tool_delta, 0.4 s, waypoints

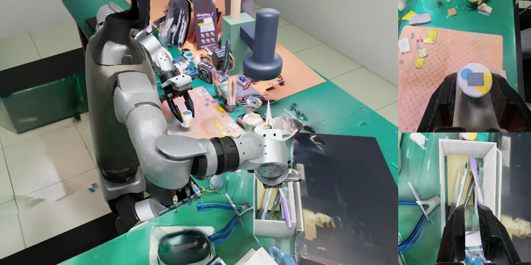R 147 629 538, 20 89 42, 98 -17 -11, 13. L -46 677 823, 41 70 -58, -82 1 -57, 33. Camera 731, -1 67 74, 100 2 0

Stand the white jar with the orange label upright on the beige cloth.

R500500500500500500499 L486509492496499502494
